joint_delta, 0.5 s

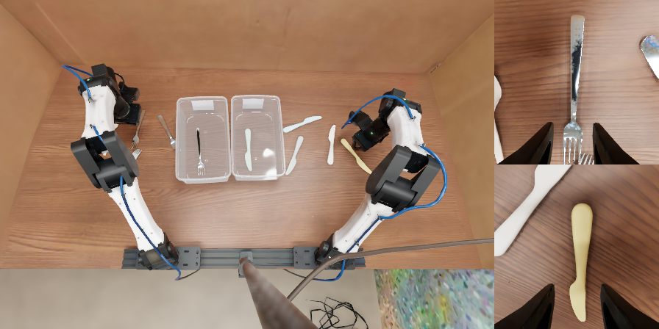R joints -21 125 101 -67 -1 -56, 387 -405 74, 0 1 -100, 56 -83 -1, 38. L joints 20 139 122 -68 1 24, 466 417 65, 10 2 -99, -7 -100 -2, 31. Camera 26 37 899, 32 -4 -95, 0 -100 4

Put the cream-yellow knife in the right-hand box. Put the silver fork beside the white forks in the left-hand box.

R493507496503506489501 L507502504497517510501
